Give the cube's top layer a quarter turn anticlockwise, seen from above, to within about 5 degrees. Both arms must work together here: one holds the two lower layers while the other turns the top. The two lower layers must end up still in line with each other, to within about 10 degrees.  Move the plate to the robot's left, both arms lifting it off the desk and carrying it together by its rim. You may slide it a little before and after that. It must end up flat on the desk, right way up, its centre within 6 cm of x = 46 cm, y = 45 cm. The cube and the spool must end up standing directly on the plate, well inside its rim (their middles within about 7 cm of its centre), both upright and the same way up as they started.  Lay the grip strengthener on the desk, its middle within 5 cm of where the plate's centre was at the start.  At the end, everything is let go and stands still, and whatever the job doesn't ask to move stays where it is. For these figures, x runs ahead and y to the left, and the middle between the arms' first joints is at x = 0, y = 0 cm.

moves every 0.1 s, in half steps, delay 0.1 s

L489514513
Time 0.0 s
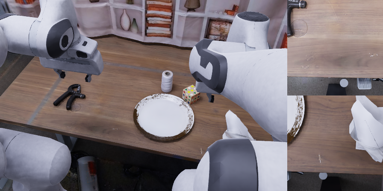C546 R567652387502600499598498482078e544564275 L446651413500600501598500480078e421564302

L478528524500504500500
L467544536500506500500
L467546539500506500500
L468544541500506500500
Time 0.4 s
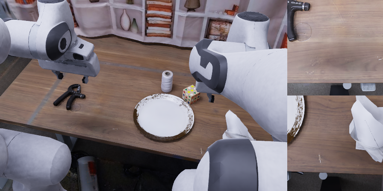C546 R567652387502600499598498482078e544564275 L440658418500600501597500477078e422562309

L466542542500506500500
L466544542500506500500
L465544540500506500500
L467544539500506500500
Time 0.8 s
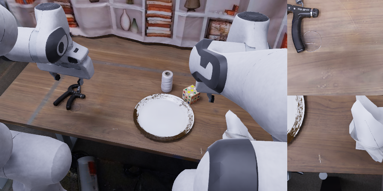C546 R567652387502600499598498482078e544564275 L434668426501600501596500473078e424559322

L465544540500506500500
L466544542498506501500
L466544542498506501500
L466544542500506500500
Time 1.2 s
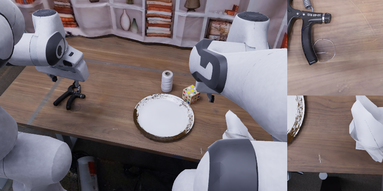C546 R567652387502600499598498482078e544564275 L426677434500600500595500468078e425558337

L467544539502506499500
L467544539500506500500
L469542540500506500500
L483526527
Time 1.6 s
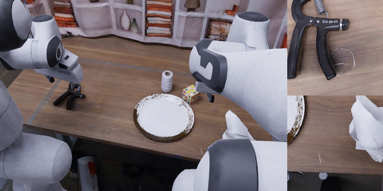C546 R567652387502600499598498482078e544564275 L420686442500600500593500464078e426560350

L484522522500502500500
L483520517500504500500
L478526524
L484524519
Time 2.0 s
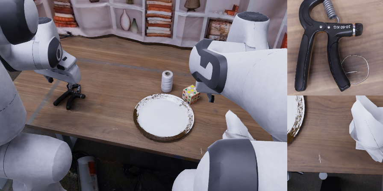C546 R567652387502600499598498482078e544564275 L416690445500600500593500462078e427562357

L492514516500502500500
L491510511
L491512511
L491512511500502500500
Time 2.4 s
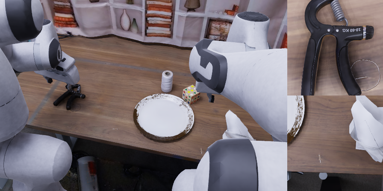C546 R567652387502600499598498482078e544564275 L414693448499600500592500462078e427563362

L493510510
L493510510
L493510508
L498506507
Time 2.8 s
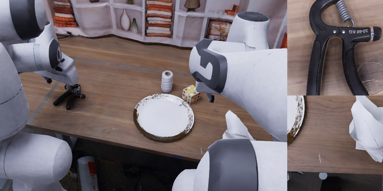C546 R567652387502600499598498482078e544564275 L413695449499600499592500461078e427564365

L500502503
hold
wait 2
L503520510502502499500
L507538520
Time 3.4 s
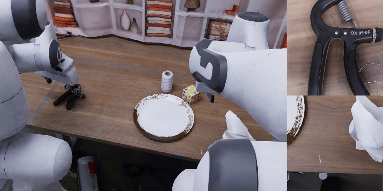C546 R567652387502600499598498482078e544564275 L413695450500600500592500460078e428566368

L510556530500502500500
L512558533
L511556532500504500500
L508556529
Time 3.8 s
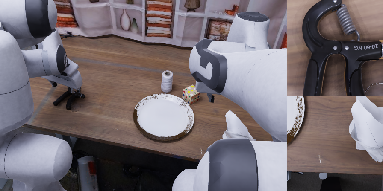C546 R567652387502600499598498482078e544564275 L415707456500600500591500458078e429571377

L505534516
L503528510
L502528506
L502538506
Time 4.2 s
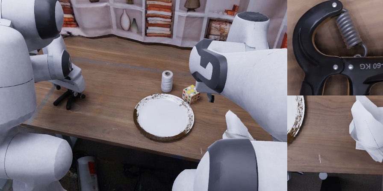C546 R567652387502600499598498482078e544564275 L416714458500600500591500458078e430576384

L500532507
L501518504
L500512503
L500516503
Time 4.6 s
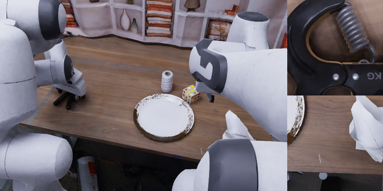C546 R567652387502600499598498482078e544564275 L416719458500600500591500458078e430580388

L500518503
L500516503
L498514501
L500512503
